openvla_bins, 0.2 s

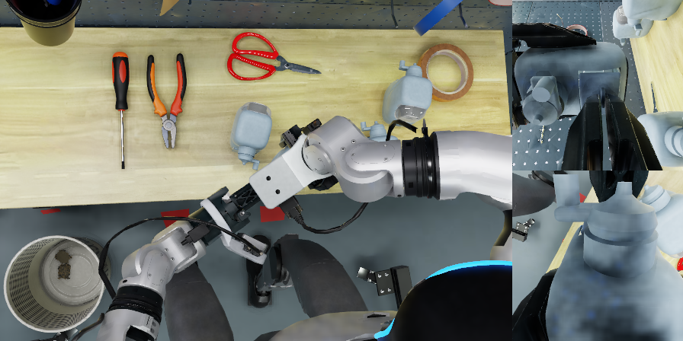R 62 -12 750, -18 10 98, -57 -82 -2, 60. L 22 13 754, 80 -56 22, -19 11 98, 3. Camera 876, 18 -10 -98

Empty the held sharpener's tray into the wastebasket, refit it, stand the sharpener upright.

127 129 128 127 128 127 61 126 130 125 129 129 126 0
